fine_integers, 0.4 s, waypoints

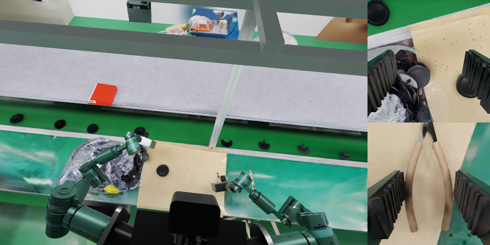R 348 -196 62, 36 9 -93, 25 -97 0, 44. L 503 282 211, 39 -10 -91, -25 -97 0, 63. Camera -87 26 1349, 56 4 -83, 11 -99 3
34758,-19596,6208,-30132,-3809,-5864,4362,50313,28162,21102,29975,-3871,6340,6293

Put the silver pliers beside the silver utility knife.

34825,-30529,5024,-30181,-4058,-5472,0,50319,28167,21105,29977,-3861,6343,6337
